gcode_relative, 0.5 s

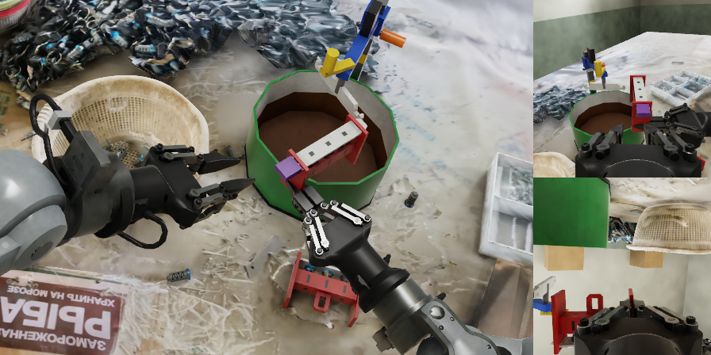R 455 28 180, 84 54 3, -53 84 -8, 5. L 422 102 246, 46 -78 -42, -86 -50 -2, 31. Camera 9 197 851, 55 -17 -82, -9 -99 14

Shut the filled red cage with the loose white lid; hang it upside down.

T1 G91 G1 X8.7 Y-90.0 Z58.3 A-5.0 B-5.9 C-0.7 S0.0
T2 G91 G1 X0.0 Y0.0 Z0.0 A0.0 B0.0 C0.0 S32.2
